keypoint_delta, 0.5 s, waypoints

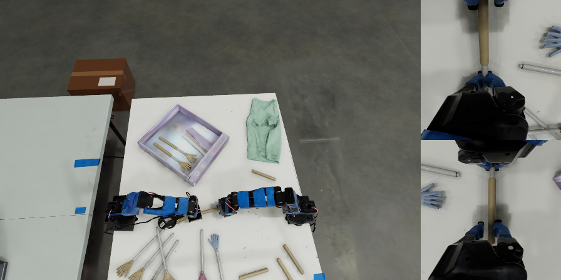R 51 873 167, -24 97 0, -22 -5 97, 22. L -48 888 138, 1 100 0, 22 0 -98, 8. Camera 911, 1 88 47, 100 -1 0

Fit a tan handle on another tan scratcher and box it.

R505486498503500495501500504 L502495504499501507502501491
